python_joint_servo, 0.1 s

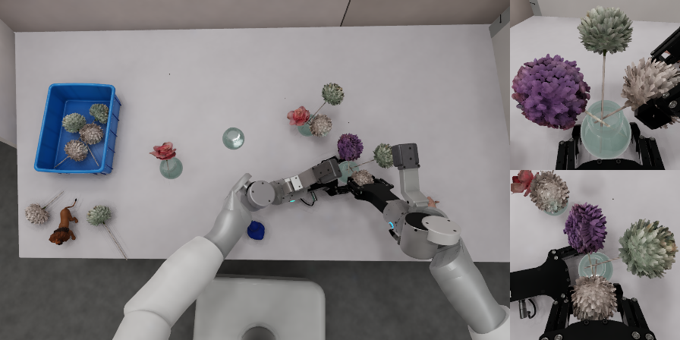R joints 19 55 -31 -109 95 44 -38, 468 -275 91, 61 19 -77, 9 -98 -17, 47. L joints -49 -7 69 -27 -39 -8 -30, 505 -260 22, 28 -90 -34, -96 -29 0, 60. Camera 295 -15 895, 25 -1 -97, -4 -100 0
right.servo_j([0.340, 0.961, -0.545, -1.910, 1.666, 0.772, -0.655])
right.gripper.move(0.047)
left.servo_j([-0.854, -0.118, 1.210, -0.469, -0.679, -0.144, -0.520])
left.gripper.move(0.060)

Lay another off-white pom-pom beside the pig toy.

right.servo_j([0.309, 1.025, -0.496, -1.987, 1.740, 0.773, -0.694])
right.gripper.move(0.018)
left.gripper.move(0.047)
